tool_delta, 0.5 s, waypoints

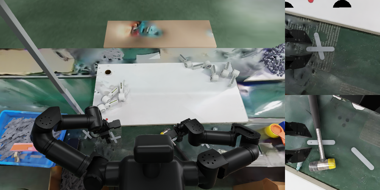R 232 1216 382, 0 100 0, -44 0 90, 29. L -245 1216 375, 1 100 0, 28 0 -96, 28. Camera 1222, -1 86 52, 100 1 0

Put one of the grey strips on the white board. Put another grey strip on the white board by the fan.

R502499521500500500499 L499500521500499499499
